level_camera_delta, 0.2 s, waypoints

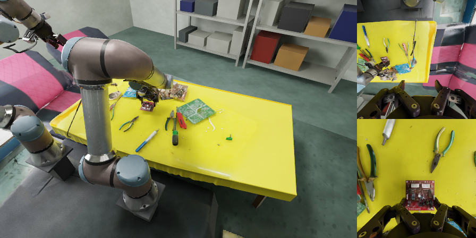R -197 787 954, -2 100 5, -98 -3 21, 82. L -590 409 948, 21 87 44, -92 2 39, 88. Camera 823, 0 69 72, 100 0 0

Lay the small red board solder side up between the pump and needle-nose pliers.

R512461479524482507460
